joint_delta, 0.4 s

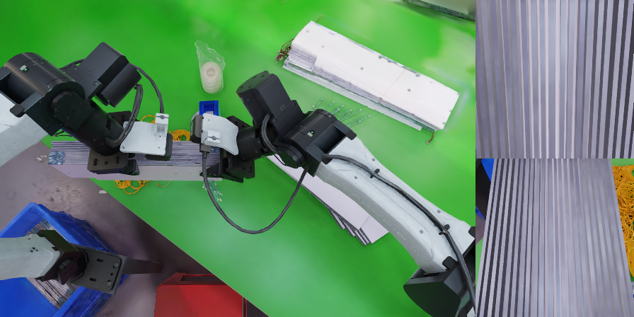R joints 56 138 132 -45 -37 -34, 253 150 170, -21 75 -62, 97 25 -3, 60. L joints -23 82 77 -82 8 52, 217 281 183, 1 -16 -99, -97 -25 3, 47. Camera 69 47 734, 33 8 -94, 23 -97 0

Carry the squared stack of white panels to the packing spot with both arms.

R480462518433498479538 L505486521499527507455
